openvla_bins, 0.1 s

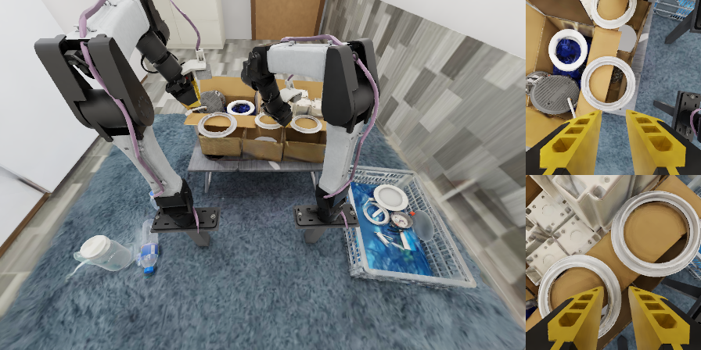R 69 -201 657, 34 34 88, 64 60 -48, 32. L -212 -242 565, 38 44 81, 22 81 -55, 31. Camera 799, 2 -61 -79

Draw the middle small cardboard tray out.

129 126 119 132 127 129 86 128 128 128 128 128 128 80
